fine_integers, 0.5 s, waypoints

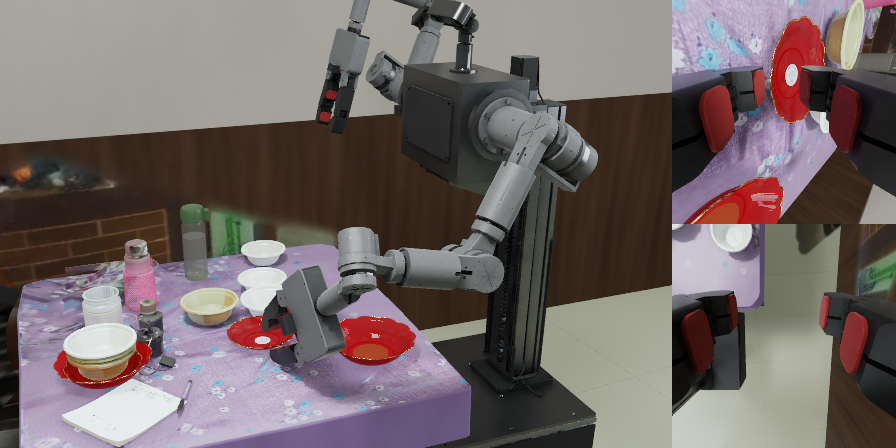R 172 -510 364, 27 -2 -96, -1 -100 2, 106. L 552 189 42, 15 -78 -61, 7 -61 79, 52. Camera 945 1678 881, -32 -88 -34, -94 34 0
17151,-50985,36415,30921,-52,4212,10600,55215,18928,4230,22291,1546,1312,5207

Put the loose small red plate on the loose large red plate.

17151,-50981,36410,30923,-39,4211,10600,55333,18490,3842,22294,1545,1312,4524
